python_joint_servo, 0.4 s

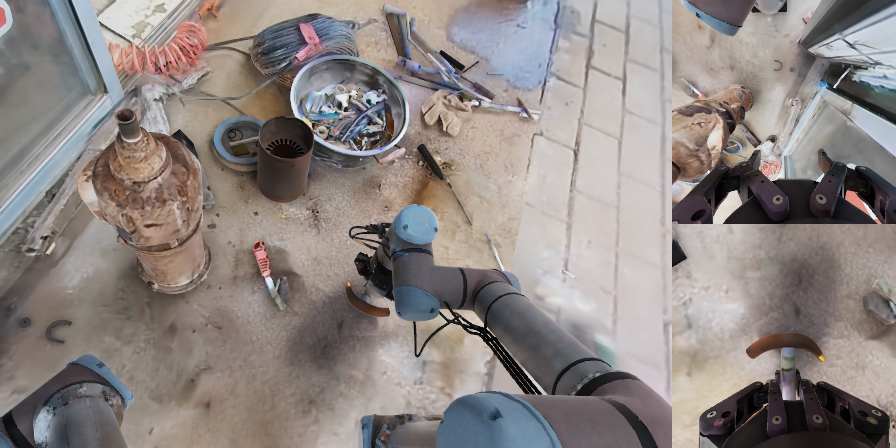R joints 87 -92 138 -136 -89 30, 360 -267 37, 0 0 -100, 53 85 0, 24. L joints -46 -53 -111 -86 71 43, 371 436 414, 47 0 -88, 3 100 1, 88. Camera 3 4 999, 46 -17 -87, -4 -98 17
right.servo_j([1.522, -1.612, 2.417, -2.373, -1.561, 0.521])
right.gripper.move(0.024)
left.servo_j([-0.796, -0.922, -1.932, -1.499, 1.240, 0.756])
left.gripper.move(0.088)

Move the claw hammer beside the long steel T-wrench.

right.servo_j([1.184, -1.805, 2.454, -2.212, -1.563, 0.079])
right.gripper.move(0.000)
